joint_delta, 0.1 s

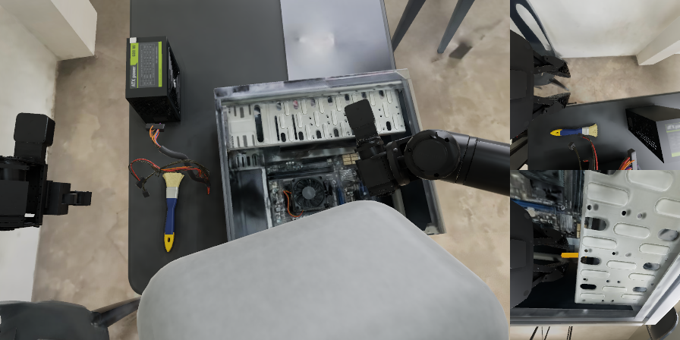R joints -61 -57 94 -114 -120 33 -81, 342 -292 55, 24 -38 -89, 16 -89 42, 31. L joints -84 90 -102 -124 125 50 54, 298 384 140, 18 11 -98, -11 -98 -13, 38. Camera 148 19 887, 24 -2 -97, -7 -100 0

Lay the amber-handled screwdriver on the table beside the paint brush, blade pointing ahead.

R500500500500500500500501 L495504505509497512490499
